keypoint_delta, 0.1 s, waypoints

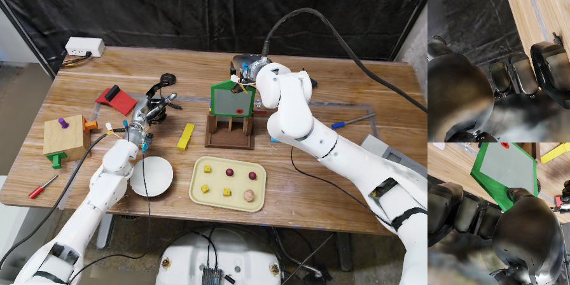R 54 642 575, -36 92 17, -20 10 -97, 2, tips 10 -152 235, 7 -162 236, 13 -139 144, 30 -147 139, 45 -146 122. L -134 742 632, 89 -16 43, -30 49 82, 95, tips -53 107 239, -57 218 239, -17 145 149, 0 151 138, 18 158 128. Camera 900, 0 86 52, 100 0 0

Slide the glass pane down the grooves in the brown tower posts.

R500502500499500495501499504t499502501i500500500 L500500500499502504501498496
